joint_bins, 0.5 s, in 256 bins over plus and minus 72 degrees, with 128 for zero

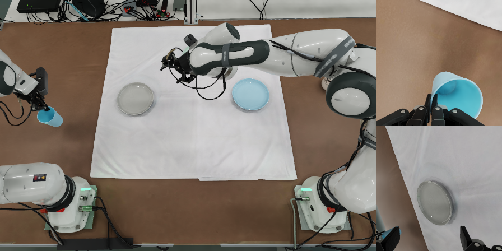R joints 25 36 29 -98 36 159 32, 479 110 191, 3 68 -74, -30 -70 -65, 89. L joints 3 -12 16 -153 5 135 87, 354 658 138, -11 -4 -99, -94 -31 12, 6. Camera -93 11 1018, 38 2 -93, 0 -100 -2

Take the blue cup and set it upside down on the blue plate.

127 128 128 128 128 128 127 255 128 128 128 128 128 128 128 0
